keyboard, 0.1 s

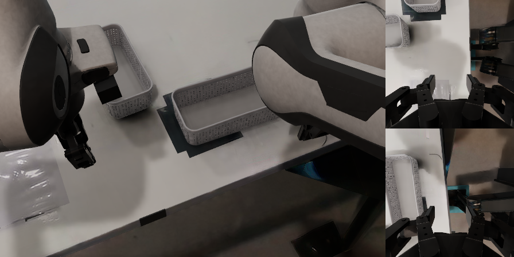R 151 666 459, -3 100 4, 31 5 -95, 50. L -158 672 417, 10 99 8, 37 3 -93, 50. Camera 859, 0 84 55, 100 0 0

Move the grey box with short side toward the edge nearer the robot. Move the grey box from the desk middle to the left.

R> a6 f9 w15 L> d7 f8 w25 i1 l1
